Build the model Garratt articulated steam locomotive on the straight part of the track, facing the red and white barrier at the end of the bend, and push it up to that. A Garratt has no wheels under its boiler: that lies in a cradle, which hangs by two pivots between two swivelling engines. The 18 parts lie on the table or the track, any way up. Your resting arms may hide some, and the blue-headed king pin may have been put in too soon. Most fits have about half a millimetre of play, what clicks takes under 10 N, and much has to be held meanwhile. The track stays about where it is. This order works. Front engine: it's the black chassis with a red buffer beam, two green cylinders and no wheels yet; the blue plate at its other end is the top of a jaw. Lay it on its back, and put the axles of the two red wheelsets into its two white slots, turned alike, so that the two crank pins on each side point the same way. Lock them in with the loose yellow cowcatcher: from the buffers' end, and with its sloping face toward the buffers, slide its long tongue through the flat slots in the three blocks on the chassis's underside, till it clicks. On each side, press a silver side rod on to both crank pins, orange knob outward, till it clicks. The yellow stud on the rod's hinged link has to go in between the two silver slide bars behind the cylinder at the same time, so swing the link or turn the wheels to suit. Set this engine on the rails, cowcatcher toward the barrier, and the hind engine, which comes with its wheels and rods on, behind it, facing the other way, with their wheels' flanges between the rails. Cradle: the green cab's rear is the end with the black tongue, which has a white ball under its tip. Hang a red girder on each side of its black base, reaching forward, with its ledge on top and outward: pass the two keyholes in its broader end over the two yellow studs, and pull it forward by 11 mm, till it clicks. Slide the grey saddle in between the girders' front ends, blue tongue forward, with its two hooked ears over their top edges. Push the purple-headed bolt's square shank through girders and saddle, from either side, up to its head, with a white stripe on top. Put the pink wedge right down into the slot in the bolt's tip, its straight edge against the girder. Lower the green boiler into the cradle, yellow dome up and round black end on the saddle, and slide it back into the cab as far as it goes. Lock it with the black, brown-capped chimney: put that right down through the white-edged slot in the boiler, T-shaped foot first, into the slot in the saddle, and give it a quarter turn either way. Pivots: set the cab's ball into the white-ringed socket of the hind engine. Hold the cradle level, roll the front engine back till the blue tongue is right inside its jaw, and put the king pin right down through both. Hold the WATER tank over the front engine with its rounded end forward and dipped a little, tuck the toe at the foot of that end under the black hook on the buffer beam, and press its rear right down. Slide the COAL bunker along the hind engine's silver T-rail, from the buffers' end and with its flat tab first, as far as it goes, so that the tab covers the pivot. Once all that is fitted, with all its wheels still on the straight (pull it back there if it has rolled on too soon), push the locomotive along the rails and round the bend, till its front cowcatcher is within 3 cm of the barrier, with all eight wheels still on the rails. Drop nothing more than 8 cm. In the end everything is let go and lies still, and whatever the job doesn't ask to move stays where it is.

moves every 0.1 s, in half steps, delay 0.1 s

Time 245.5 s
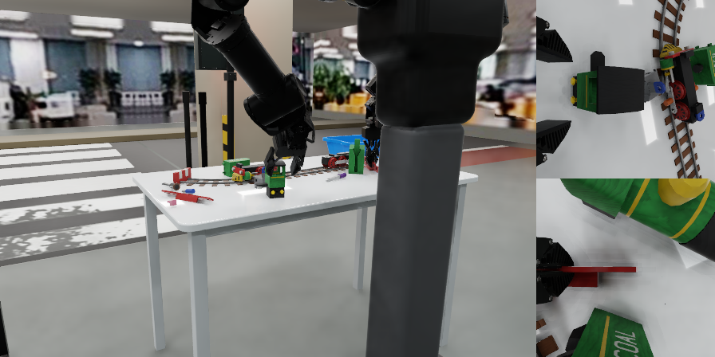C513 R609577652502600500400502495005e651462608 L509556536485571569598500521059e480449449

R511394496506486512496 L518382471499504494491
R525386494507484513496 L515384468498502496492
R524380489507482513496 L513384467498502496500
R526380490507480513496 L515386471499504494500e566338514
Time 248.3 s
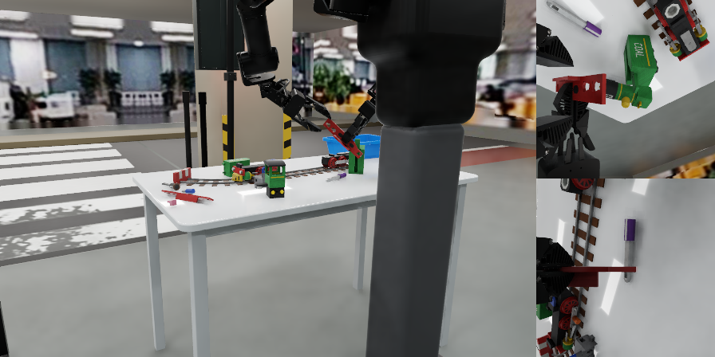C513 R569547602444579525445488417005e675452605 L552531606583551523555420476050e494433537

hold
hold
hold
L519514505501502498500
L534524509
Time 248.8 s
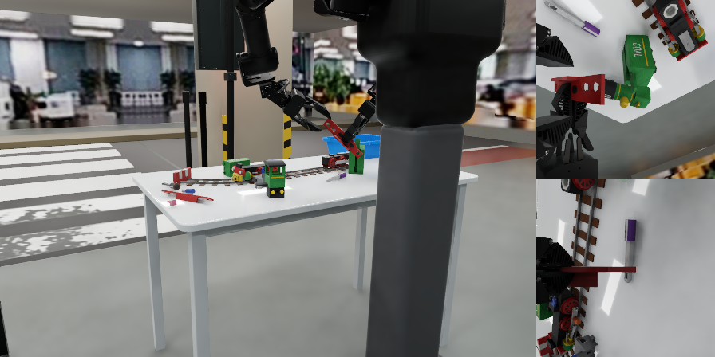C513 R569547602444579525445488417005e675452605 L553531606583550523555420475050e494434537

L533524506
L525516507501502498500
L522514508
L523512506e498524499
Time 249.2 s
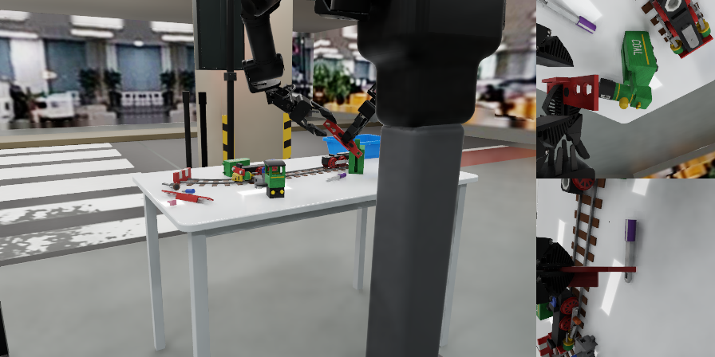C513 R569547602444579525445488417005e675452605 L559536607584550522554420474050e496439539

L515508504e492520494
L511502506
L512504504
L513508503
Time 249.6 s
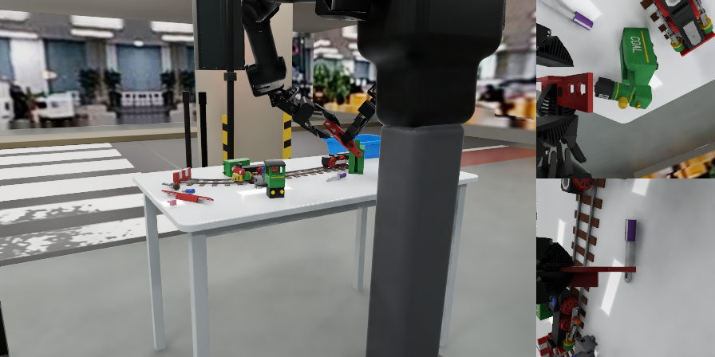C513 R569547602444579525445488417005e675452605 L561537608584550522554420474050e496442539

L515506504
L512506504
L512504504e495516496
L506502502e492514494
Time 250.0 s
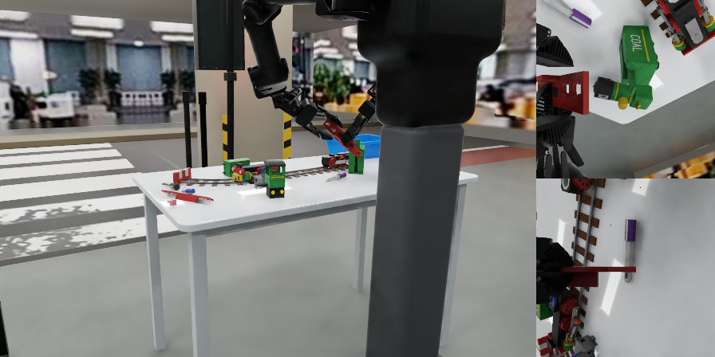C513 R569547602444579525445488417005e675452605 L564539609584550522554420474050e497443540

hold
hold
hold
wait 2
L500500500500500500460
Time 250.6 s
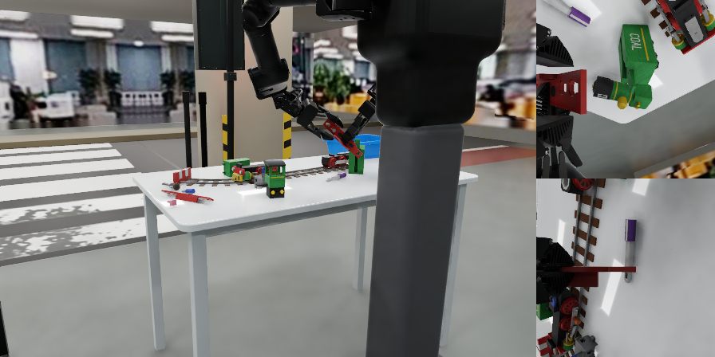C513 R569547602444579525445488417005e675452605 L564539609584549522554420474050e496445540

L500500500500500500460
L500500500500500500460
L500500500500500500468
L500500500500500500468
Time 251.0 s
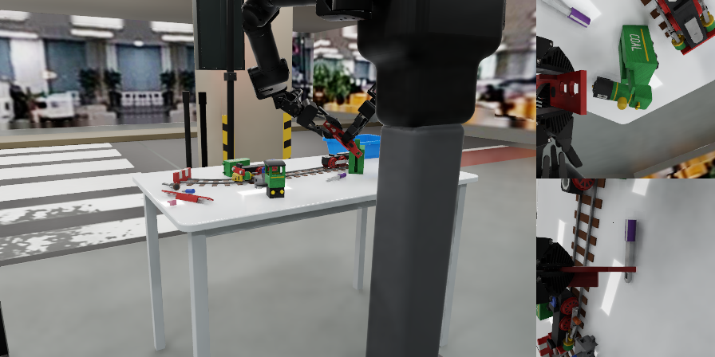C513 R569547602444579525445488417005e675452605 L564539609584550522554420474034e496445539

L500500500500500500468
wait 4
R500500500500500500514
R500500500500500500514
R500500500500500500512
R500500500500500500506
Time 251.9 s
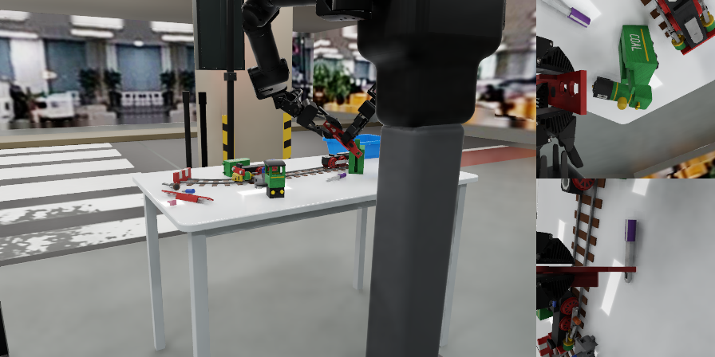C513 R569547602444579525445488417014e675452605 L564539609584550522554420474034e496445539

hold
hold
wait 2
R517476491500500500508
R537450483500500500508
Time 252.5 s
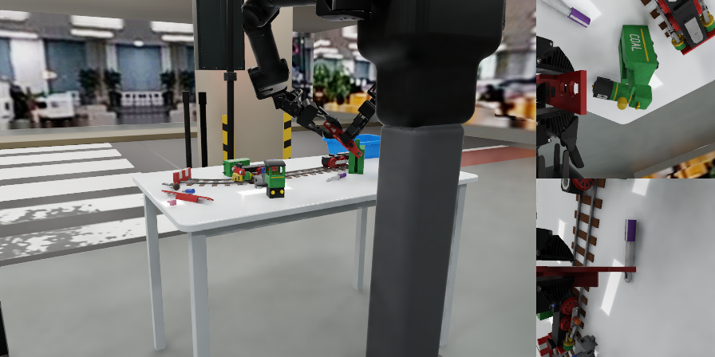C513 R570546602444579525445488417019e676452605 L564539609584550522554420474034e496445539

R539444480500498500527
R532450482500498500523
R517474488500500500517
R504492495500500500507
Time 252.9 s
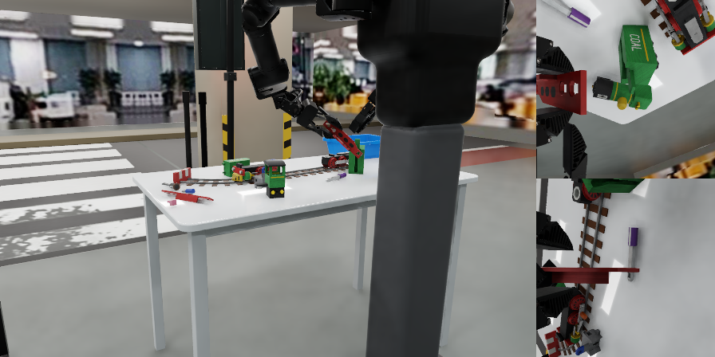C513 R576537599445579525445488417042e685447601 L564539609584550522554420474034e496445539

hold
hold
hold
L498500496516506503490
L496502492531512507490
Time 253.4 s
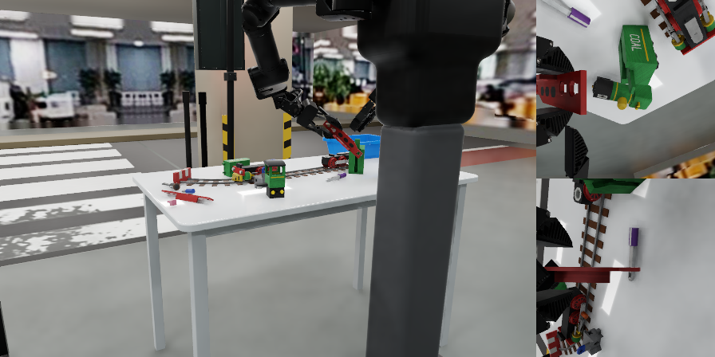C513 R577536599445579525445488417046e686447601 L564539609584549522554421471034e496445539

L496502486535514508490
L496502486535516508490
L496502486533516506490
L496504486532514508490
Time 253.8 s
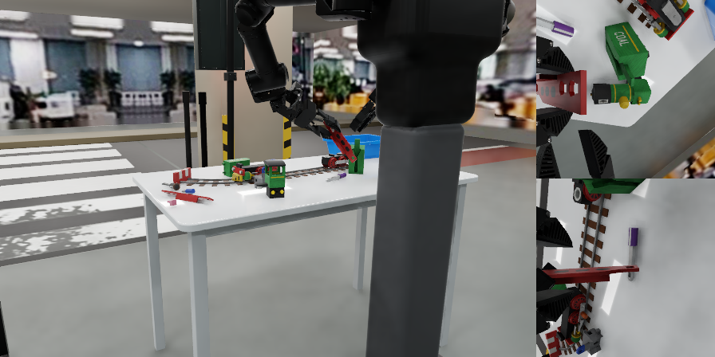C513 R577536599445579525445488417046e686447601 L562539607584548526554435446034e492445535

L496504486532514508490
L496502486535514508490
L494504488535514508490
L493506487532514508490
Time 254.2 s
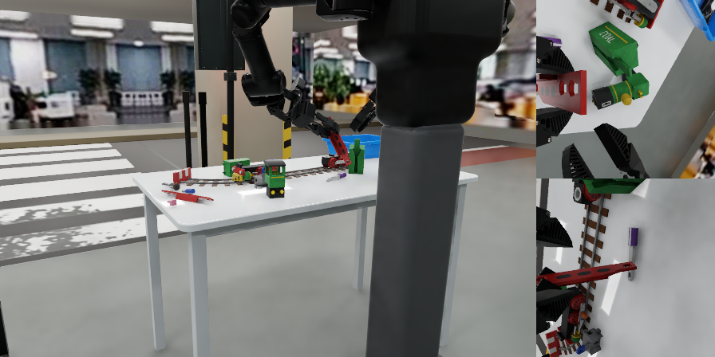C513 R577536599445579525445488417046e686447601 L561539605584546529550455426034e489447532

L493504489534512509490
L490504490534512509490e488520480
L492504488534512509490
L492502494535512510490
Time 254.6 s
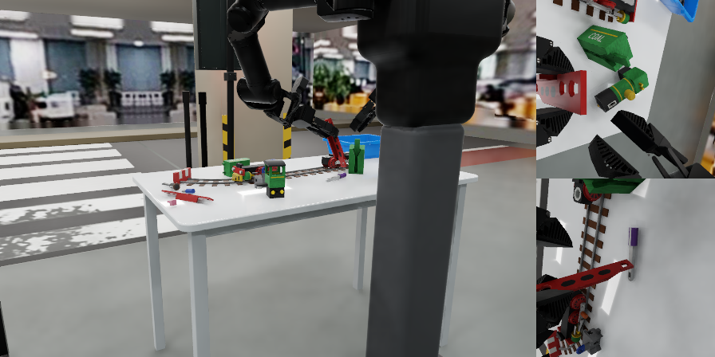C513 R577536599445579525445488417046e686447601 L560540602584545531544480412034e487450529

L493502492535512510490
L492504491534512509490
L490504490532512511490
L489504491534512512490
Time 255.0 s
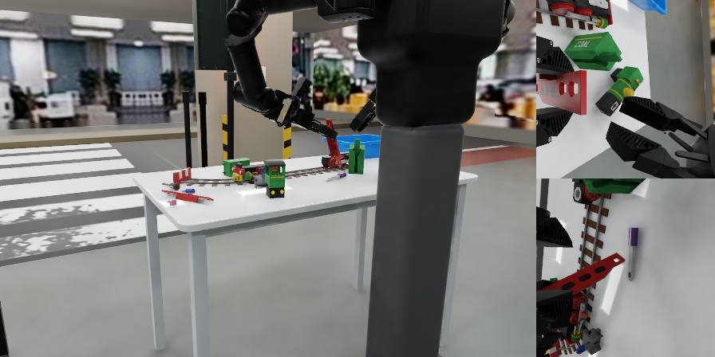C513 R577536599445579525445488417046e686447601 L559540601584542534535507407034e486454527

L489504491534512512490
L490504490534512512490
R493498505486508499500 L492502491534510512490
R485496509470514499500 L491502493534510512490
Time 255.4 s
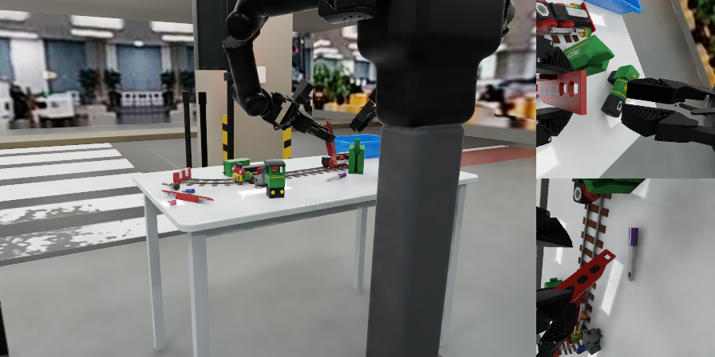C513 R577536598445580523444486418046e685447601 L558541598583541537524534409034e486456526

R480492522469516501500 L491500493534512512490
R483496525468518498500 L491500495536510513490
R481496523467518497500 L492500494536510513490
R480494525468518498500 L493498492534510512490
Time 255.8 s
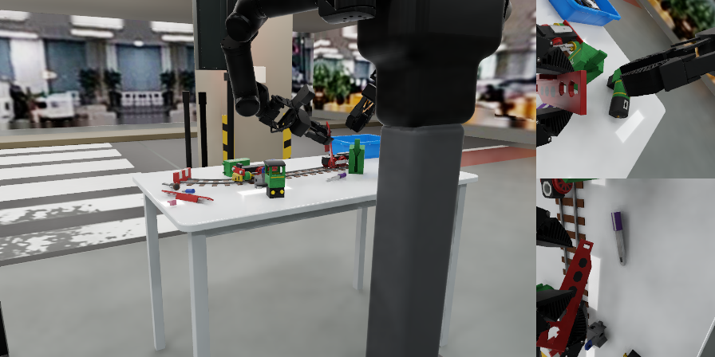C513 R573535600449586506434465433046e681445603 L556542596583539541510561421034e485456525

R482494526468518498500 L494496495534510512490
R483496525467518497500 L495498493536510513490
R482498526468518495500 L497496495536510513490
R483498525469518493500 L495494496533510513490
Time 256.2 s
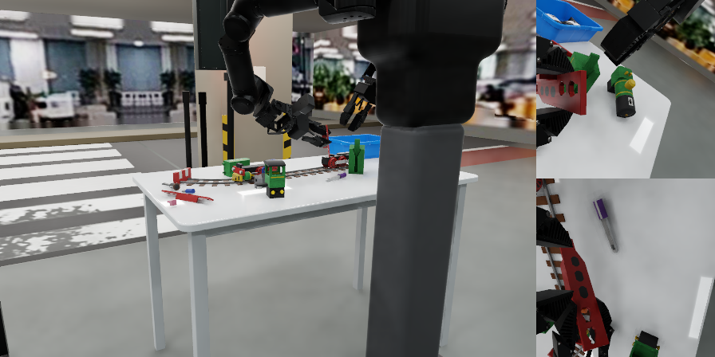C513 R569534602451587492427454450046e676443606 L554542594582537543499577437034e484456523

R484498523469518491500 L495494496534510515490
R484498523468518489500 L497494495536510513490e484496475
R484500523469518488500 L496494492536510513490e484500472
R486502524469518488500 L496496492536508513490
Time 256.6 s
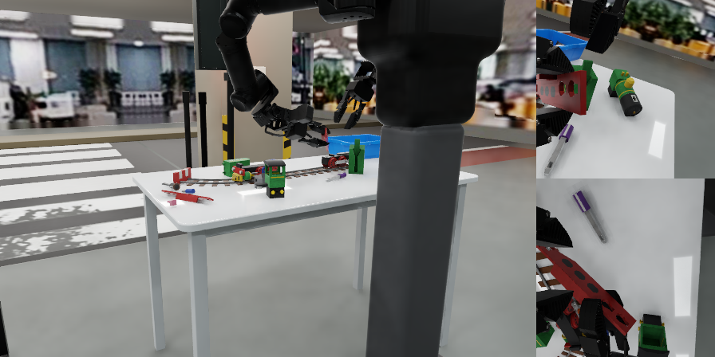C513 R565533605454586476419449472046e667443609 L553542592582535546484590459034e481455519

R485504522470518486500 L499496492533508513490
R487506523470518483500 L499496492533510513490
R485504522467518481500 L501494496519506508490
R486506524465520480500 L500496500
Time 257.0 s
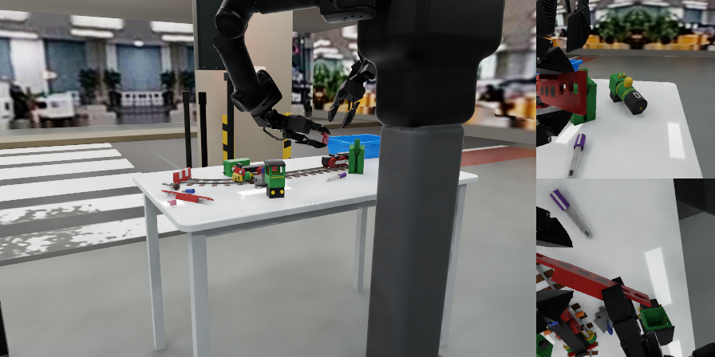C513 R561531607459582460412453494046e656446611 L552543590581532548473595482034e479454515

R486506524466520478500 L502496501
R487508523465520477500e434534496
R488508521471518482500
R494512521477514484500
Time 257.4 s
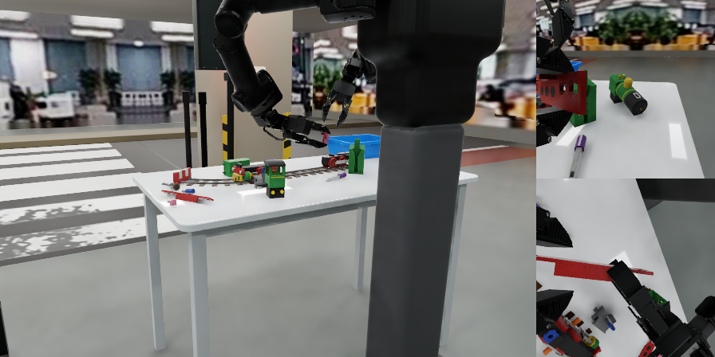C513 R557530610464575444407468517046e643452611 L552542590581532548473595483034e479454514

R497508513484510488500
R495506509489506491500
R499502507494504495500
R500506503
